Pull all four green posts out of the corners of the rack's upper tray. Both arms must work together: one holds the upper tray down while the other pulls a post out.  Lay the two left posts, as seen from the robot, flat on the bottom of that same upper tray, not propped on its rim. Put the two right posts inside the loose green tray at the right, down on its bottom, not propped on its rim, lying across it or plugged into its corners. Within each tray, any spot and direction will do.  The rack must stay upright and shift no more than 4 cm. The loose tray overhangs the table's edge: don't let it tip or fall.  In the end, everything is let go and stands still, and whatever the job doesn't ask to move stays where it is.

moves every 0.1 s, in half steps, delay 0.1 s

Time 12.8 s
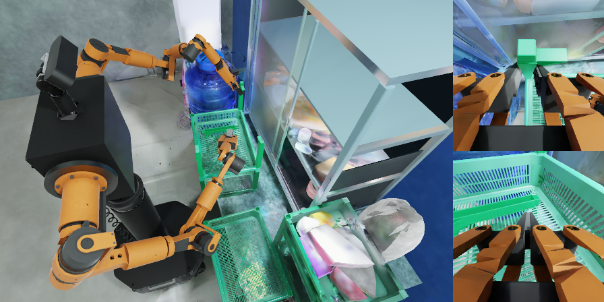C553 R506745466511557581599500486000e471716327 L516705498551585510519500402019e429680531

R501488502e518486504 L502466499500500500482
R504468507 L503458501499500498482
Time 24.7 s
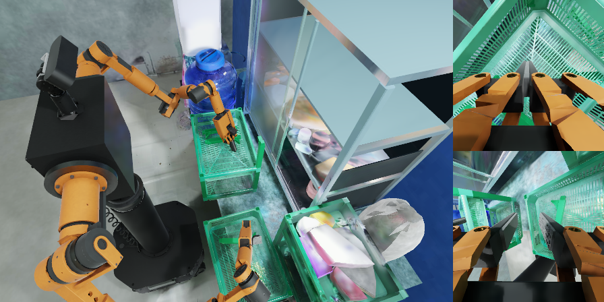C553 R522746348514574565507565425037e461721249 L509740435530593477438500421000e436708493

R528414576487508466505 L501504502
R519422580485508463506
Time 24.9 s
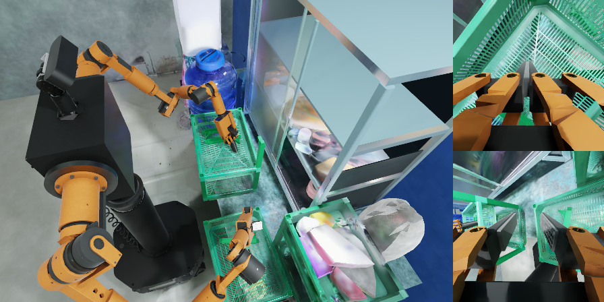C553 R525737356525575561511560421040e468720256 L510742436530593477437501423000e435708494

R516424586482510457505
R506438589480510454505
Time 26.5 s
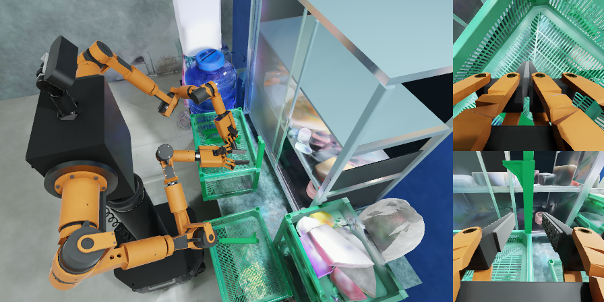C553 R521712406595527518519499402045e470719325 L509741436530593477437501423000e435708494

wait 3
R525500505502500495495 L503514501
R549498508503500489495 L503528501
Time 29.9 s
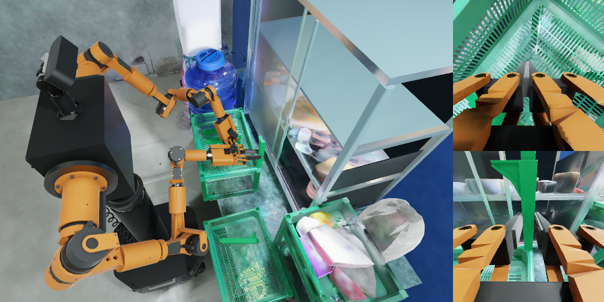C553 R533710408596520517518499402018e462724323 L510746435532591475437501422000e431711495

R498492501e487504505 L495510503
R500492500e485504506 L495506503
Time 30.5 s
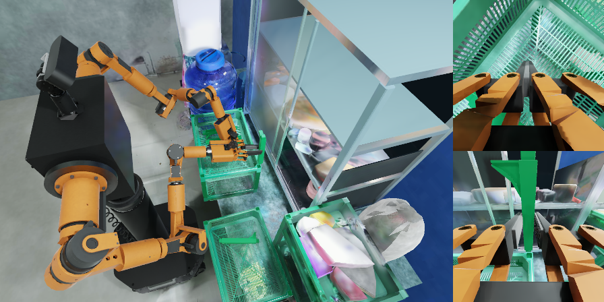C553 R533703409597517518519499402018e461723325 L510747435532591475437501422000e431711495

R500492500 L502490499
R500504500
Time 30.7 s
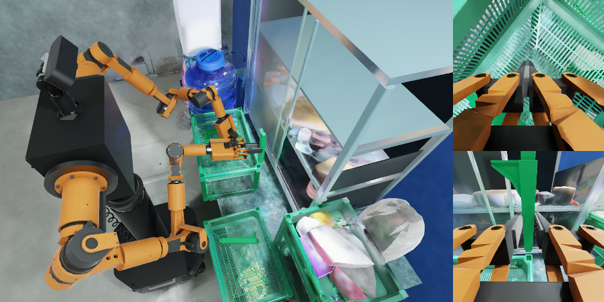C553 R533700409597517518519499402018e462722326 L510746436530592476437501423000e433710495

R499506498
R499508498
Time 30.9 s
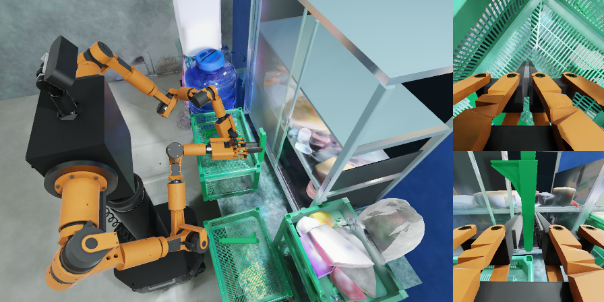C553 R533700409597517518519500402018e462722327 L510746436530593476436501423000e433710495

R499508498
hold
hold
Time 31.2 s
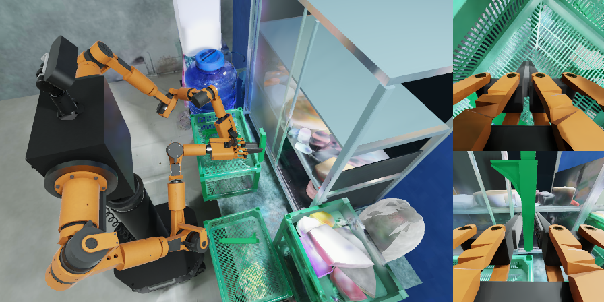C553 R533700409597518518519500402018e462722327 L510746436530593476436501423000e433710495

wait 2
R493506474499502512490 L500474500
R490514447498504522490 L500448500
R486524417498508535490 L502420504500500500514
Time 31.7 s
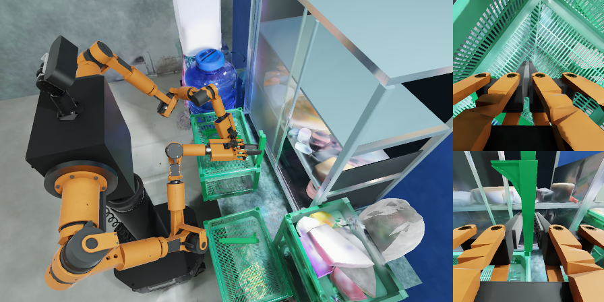C553 R532701405596524517518500402018e461723326 L509744436529593477436500423000e434708495

R480532393498510544490 L501402506500500500509
R478538385497512547490e520492492 L501412511500500500524
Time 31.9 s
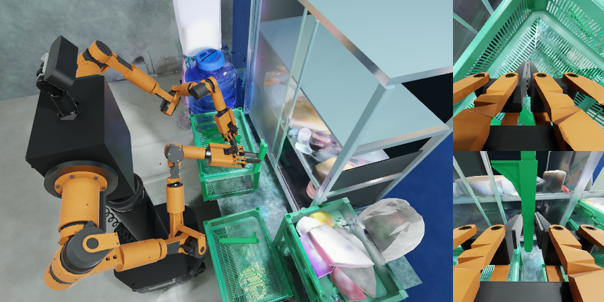C553 R531704395592537514514501401018e461723326 L509734437529593477436500423005e438704494

R480542384496512549490e535484493 L498428514500500500517
R479550387497512551490 L499432516500500500531
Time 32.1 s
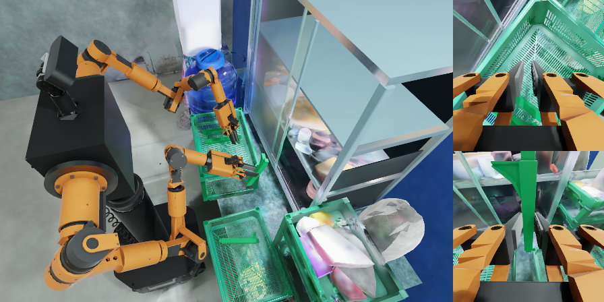C553 R528709382583554509510502400018e463722325 L509725438529593477436500423017e442699495

R482556388497514551490 L499432519500500500522
R485564393496512552490 L498434517499500498531e523454517
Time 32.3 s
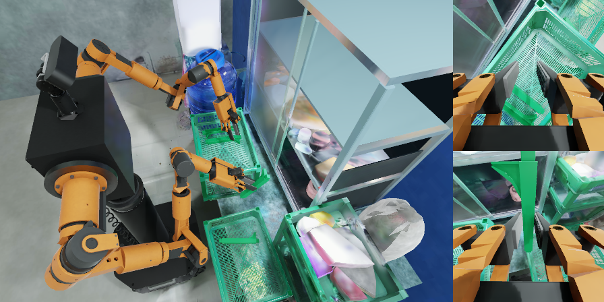C553 R526715370572569505505502400018e465721324 L509718440528593477436500423036e445695495

R486572396496512552490e530496462 L499436516499500498520e523454517
R489580402496514549490e522502452 L498450514502500499521
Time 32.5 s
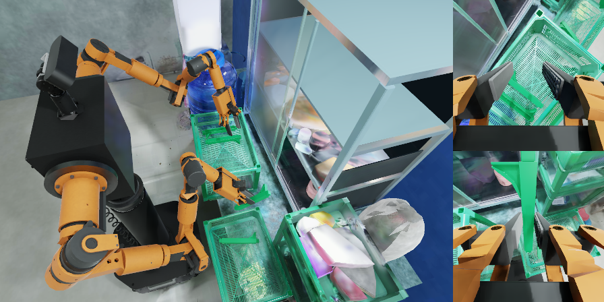C553 R524721359557582501501501400018e468720321 L508711441529593476436500423053e447691497

R493588409496512549490 L500462509502500499512
R495598421498512548490 L500480504500500500507
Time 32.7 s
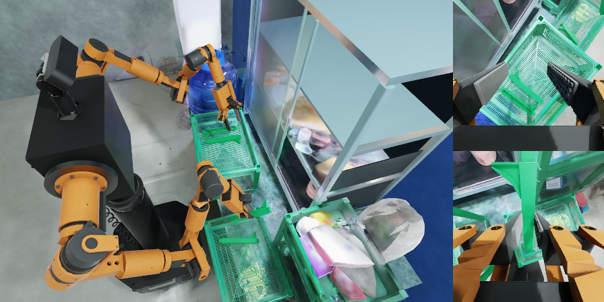C553 R523730349541591498496499400018e470720316 L508706443529593477436501423065e449687498

R499604428497512547490 L501496502
R499606433496510545490
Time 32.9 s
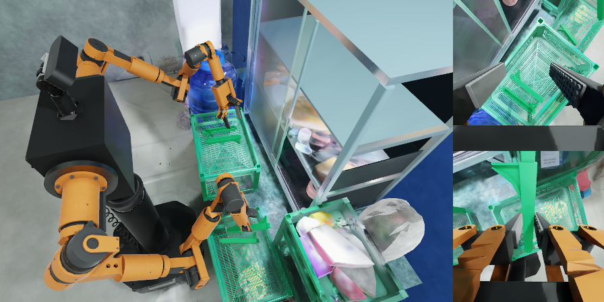C553 R522741340523597495492497400018e471722312 L508704443529593477436501423068e449686498

R500606435495510543490
R499606442494510541490
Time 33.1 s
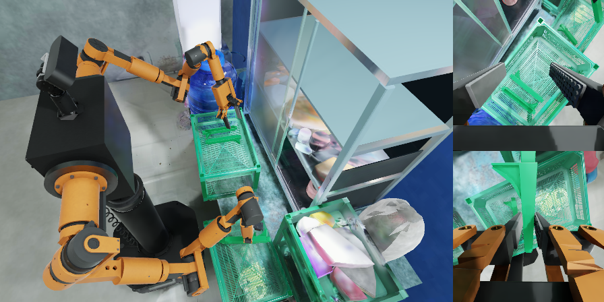C553 R522753333506600493489494401018e471722308 L508704443529593477436501423068e449686498

R500604448497508538490
R501598463498506526490
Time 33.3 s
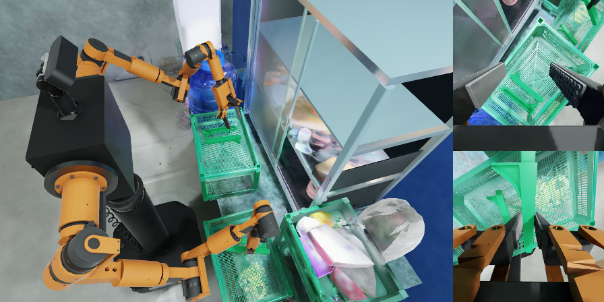C553 R522765327491599492487490401018e472722305 L508704443529593477436501423068e449686498

R499596476498504517490
R500580491501502506490
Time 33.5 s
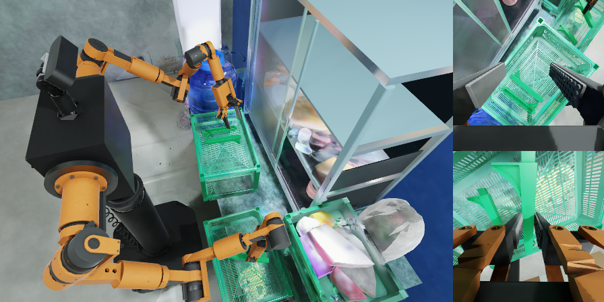C553 R523775324482598491486489402018e472722303 L508704443529593477436501423068e449686498

R498572496
R497556499
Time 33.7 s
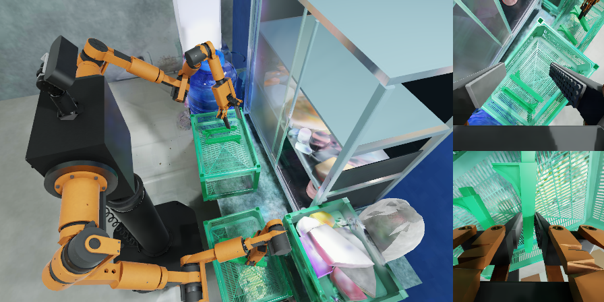C553 R523784323480598492486489402018e471723302 L508704443529593477436501423068e449686498

R500538500
R500518500498500501516
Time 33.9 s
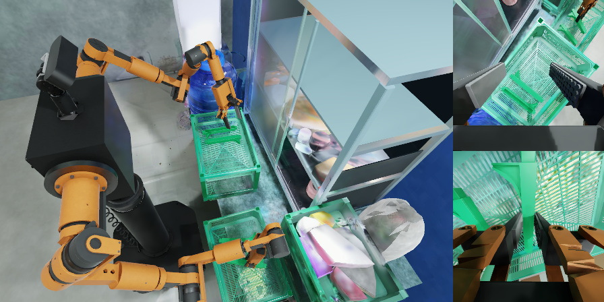C553 R523789323480598492486489402018e469724302 L508704443529593477436501423068e449686498

R501502502499500498516
R498500501500500500514
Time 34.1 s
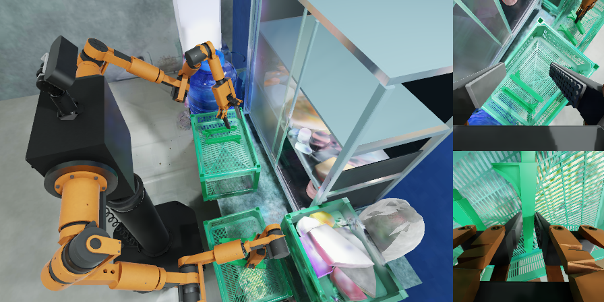C553 R522791323480598491486488402023e469725302 L508704443529593477436501423068e449686498

R499502498500500500506
hold
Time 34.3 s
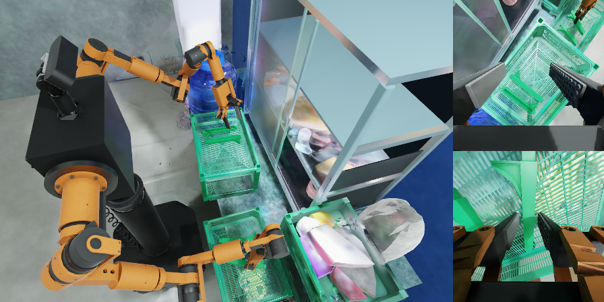C553 R522791323480598491486488402031e469725302 L508704443529593477436501423068e449686498

hold
hold
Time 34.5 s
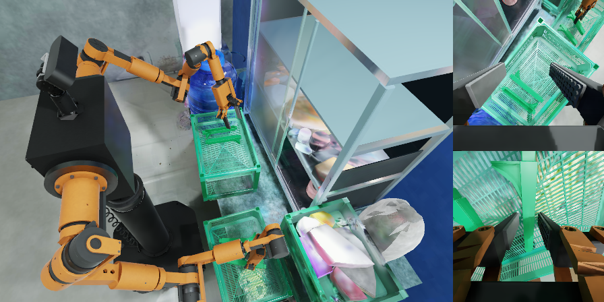C553 R522791323480598491486488402032e469725302 L508704443529593477436501423068e449686498

hold
R504482503
R506464503
R508444503
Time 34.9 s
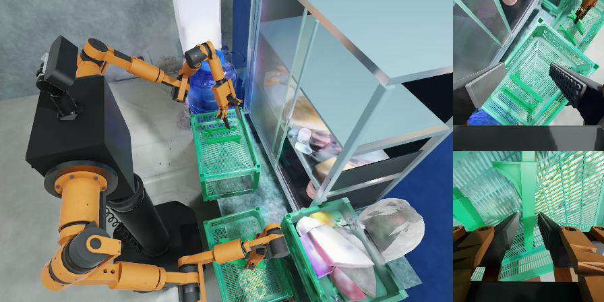C553 R523789323480598491486488402032e470724302 L508704443529593477436501423068e449686498

R508430503
R506408503
